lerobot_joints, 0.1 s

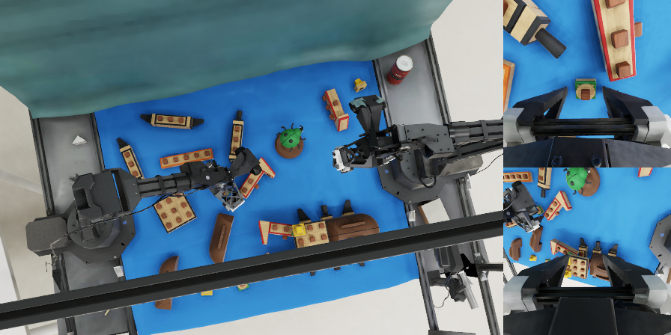R joints -5 -37 28 1 76 91, 8 -225 274, 3 33 -94, 6 -94 -32, 54. L joints 7 18 23 -3 48 -20, 40 96 16, 0 1 -100, -87 -50 0, 55. Camera -193 47 1399, 20 -3 -98, -18 -98 0
{"right_j1.pos": -5.5, "right_j2.pos": -36.6, "right_j3.pos": 28.2, "right_j4.pos": 0.6, "right_j5.pos": 75.6, "right_j6.pos": 90.8, "right_grip.pos": 80, "left_j1.pos": 7.5, "left_j2.pos": 17.8, "left_j3.pos": 23.2, "left_j4.pos": -3.3, "left_j5.pos": 48.4, "left_j6.pos": -19.8, "left_grip.pos": 81}

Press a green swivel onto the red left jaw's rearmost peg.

{"right_j1.pos": -5.5, "right_j2.pos": -35.7, "right_j3.pos": 28.3, "right_j4.pos": 0.3, "right_j5.pos": 75.6, "right_j6.pos": 90.6, "right_grip.pos": 83, "left_j1.pos": 7.5, "left_j2.pos": 17.8, "left_j3.pos": 23.2, "left_j4.pos": -3.3, "left_j5.pos": 48.3, "left_j6.pos": -19.8, "left_grip.pos": 22}
